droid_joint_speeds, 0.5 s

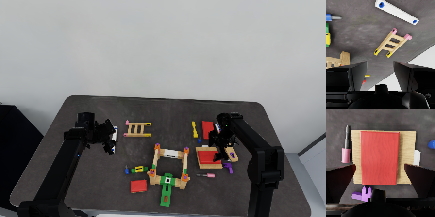R joints 7 120 99 -76 -15 94, 367 -210 66, -18 25 -95, 98 7 -17, 86. L joints 7 83 72 -49 23 59, 363 280 179, 48 -33 -81, 79 56 24, 46. Camera -55 41 886, 66 1 -75, 4 -100 2

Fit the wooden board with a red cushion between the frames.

[0.00, 0.00, 0.00, 0.00, 0.00, 0.00, 0.01, 0.00, 0.00, 0.00, 0.00, 0.00, 0.00, 0.46]
